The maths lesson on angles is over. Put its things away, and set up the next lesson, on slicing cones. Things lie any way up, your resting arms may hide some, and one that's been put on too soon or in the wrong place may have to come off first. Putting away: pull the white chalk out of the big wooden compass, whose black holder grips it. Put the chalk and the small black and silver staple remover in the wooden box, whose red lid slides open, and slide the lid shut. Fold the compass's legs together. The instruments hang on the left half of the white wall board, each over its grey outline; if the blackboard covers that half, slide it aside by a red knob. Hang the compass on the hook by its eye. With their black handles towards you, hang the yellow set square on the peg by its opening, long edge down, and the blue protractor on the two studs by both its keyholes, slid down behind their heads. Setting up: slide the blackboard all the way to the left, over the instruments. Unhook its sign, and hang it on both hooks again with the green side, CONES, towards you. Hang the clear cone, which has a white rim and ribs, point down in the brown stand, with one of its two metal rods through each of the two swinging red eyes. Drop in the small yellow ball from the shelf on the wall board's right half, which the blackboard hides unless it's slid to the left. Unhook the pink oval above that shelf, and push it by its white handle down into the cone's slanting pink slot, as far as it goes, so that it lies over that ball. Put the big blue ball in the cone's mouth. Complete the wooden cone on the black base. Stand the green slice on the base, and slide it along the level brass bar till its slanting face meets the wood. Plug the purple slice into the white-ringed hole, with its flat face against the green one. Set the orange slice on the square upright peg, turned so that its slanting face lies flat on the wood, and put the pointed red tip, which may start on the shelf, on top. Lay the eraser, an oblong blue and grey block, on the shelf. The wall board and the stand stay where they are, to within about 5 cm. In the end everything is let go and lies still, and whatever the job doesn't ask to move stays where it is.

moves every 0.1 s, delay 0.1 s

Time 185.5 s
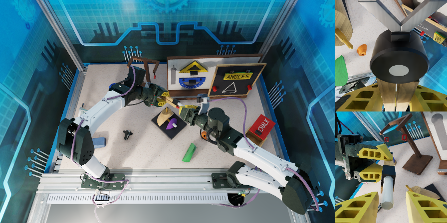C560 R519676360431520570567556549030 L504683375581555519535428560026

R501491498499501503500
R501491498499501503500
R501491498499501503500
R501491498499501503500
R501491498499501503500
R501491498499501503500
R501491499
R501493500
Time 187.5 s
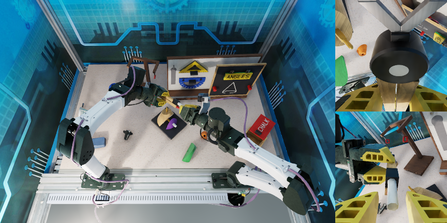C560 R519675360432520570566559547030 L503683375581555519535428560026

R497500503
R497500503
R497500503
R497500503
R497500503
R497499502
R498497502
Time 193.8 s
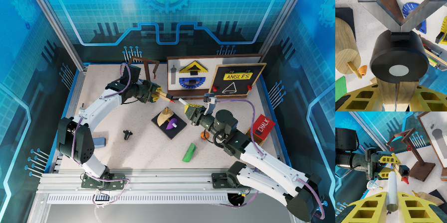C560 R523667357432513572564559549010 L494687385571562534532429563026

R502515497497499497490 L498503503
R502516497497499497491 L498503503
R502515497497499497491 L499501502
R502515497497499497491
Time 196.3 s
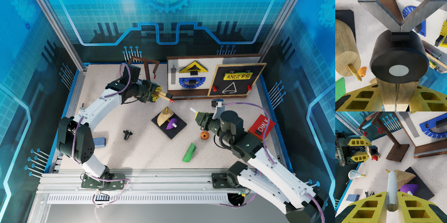C560 R535677353442537573576558531010 L494687386570562535531429564026

R560536473464513486491
R561532472465513486491
R561530471466513486491
R561527471467513487491
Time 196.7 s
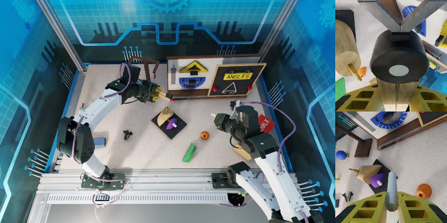C560 R557682351465561571586552498010 L494687386570562535531429564026

R558524470468512488491
R557523471468513489491
R556522472468513490491
R553521473469513492491
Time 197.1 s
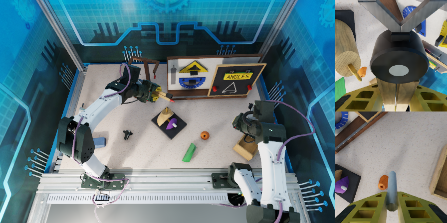C560 R582688347493585553586532460010 L494687386570562535531429564026

R553519474470513492491
R544516477474510493491
R536512479478508494491
R526509485484506496491
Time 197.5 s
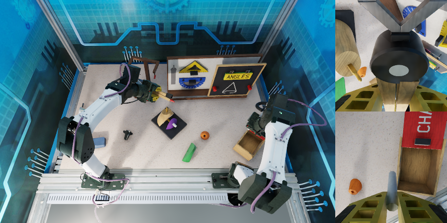C560 R599694344506596529580513441010 L494687386570562535531429564026

R521504489489505496491
R514513490491503497491
R509522489492503499491
R504526488493502500491
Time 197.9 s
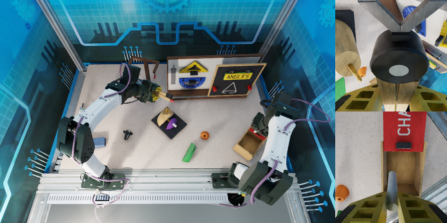C560 R605696343511597521577505437010 L494687386570562535531429564026

R501527485492502502491
R500518488493501501491
R501511491495501501491
R500508492496501501491
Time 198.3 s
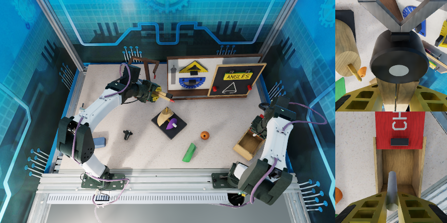C560 R606702341511598518576503435010 L494687386570562535531429564026

R499508491495500501491
R499508490495500501491
R499508490495501501491
R499508490495501501491
R499508490495501501491
R499508489495501501491
R499508489494501501491
R498508489494501502491
R498507490495501502491
R498507490495501502491
R498507490495501502491
R498507490495501502491
R498507489495501502491
R498507490495500502491
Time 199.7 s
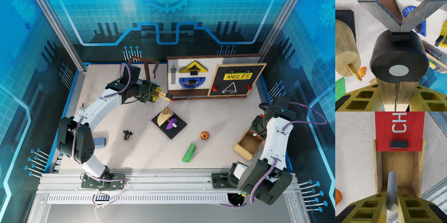C560 R606702342512598518576503435010 L494687386570562535531429564026

R498506491495500501491
R497505493496500501491
R497505493496500501491
R497504493496500501491
R498504493496500501491
R498504493496500501491
R497504493496500501491
R497504493496500501491
R497504493496500501491
R498504493496500501491
R498504493496500501491
R498503494496500501491
R497503494497500501491
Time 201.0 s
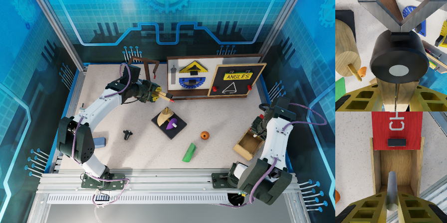C560 R607703341512598517576502435010 L494688386570562535531429564026

R497503494497500501491
R497503494497500501491
R497503495497500501491
R498503494497500501491
R498503494497500501491
R498503494497500501491
R497503494497500501491
R497503494497500501491
R497503494497500502491
R497503494497500501491
R497502495497500501491
R497502495497500501491
R498502495497500501491
R498502495497500501491
R498502495497500501491
R498502495497500501491
R498502495497500501491
R498502495497500501491
R498502495497500501491
R498502495497500501491
R502507498499501500491
R505511501502501499491
R506523502502501498491
R507529504504501497491
R507530506505500497491
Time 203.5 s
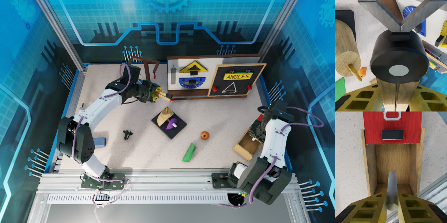C560 R606709338510599512575500434010 L494688386570562535531429564026

R507525508506500496491
R508518510507500496491
R508510511507500496491
R507507510507500496491
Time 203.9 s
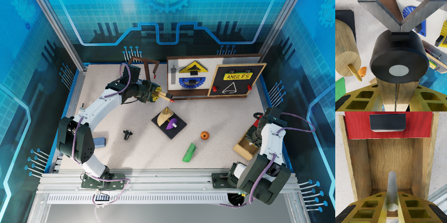C560 R606719337510599511575500434010 L494688386570562535531429564026

R506507509506500497491
R505508507505500497491
R504507506505500497491
R504504507505500497491
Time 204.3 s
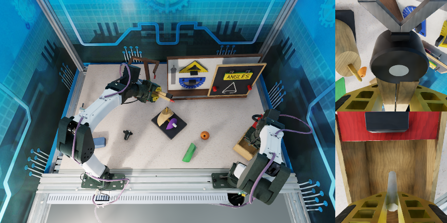C560 R606722337511599513575500434010 L494688386570562535531429564026

R504503506504500498491
R504503505504500498491
R503505504504500498491
R503504504503500498491
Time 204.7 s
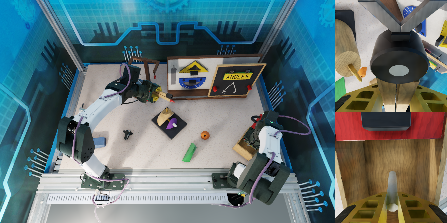C560 R606724337511598513575500434010 L494688386570562535531429564026

R503501505504500498491
R504498507504500498491
R504498506504500498491
R504498506504500498491
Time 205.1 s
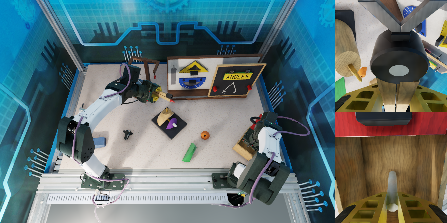C560 R606726336511599513575500434010 L494688386570562535531429564026

R504498506504500498491
R504498506504500498491
R503498505503500498491
R503498505503500498491
R503498504503500498491
R503498504503500499491
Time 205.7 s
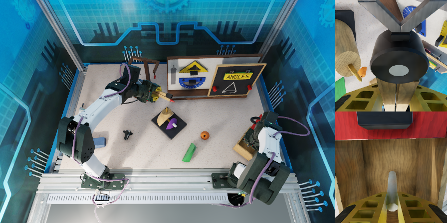C560 R606726337512598514575500434010 L494688386570562535531429564026

R502498504
R502498504
R502498504
R502498504
R502498504
R502498504
R502498504
R501498503
R501498502
R500499502
